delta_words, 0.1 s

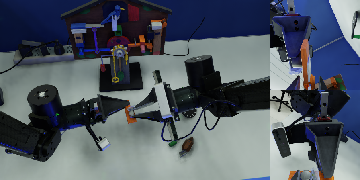R -1 469 360, -97 19 -17, -24 -48 84, 12. L -27 469 385, 96 0 28, -14 86 48, 22. Camera 618, 0 73 68, 100 0 0

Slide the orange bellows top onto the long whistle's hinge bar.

R right 0 tipaway 0 close 12 L left 7 near 2 tipaway 0 close 1
